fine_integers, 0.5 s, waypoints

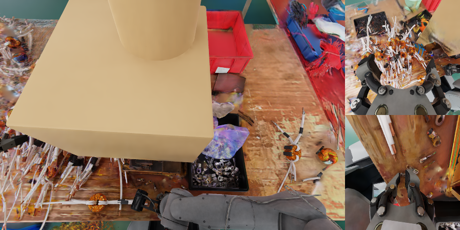R 154 65 15, 1 27 -96, 95 -29 -7, 12. L 351 447 393, 75 -31 -59, -37 -93 2, 121. Camera 197 24 802, 42 -1 -91, 0 -100 1
15376,6466,1451,-23581,-17248,-2482,1237,35092,44692,39259,25962,-4791,13156,12060

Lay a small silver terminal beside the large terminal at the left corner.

15381,6379,5568,-23586,-17252,-2468,0,35092,44692,39259,25962,-4791,13156,12060
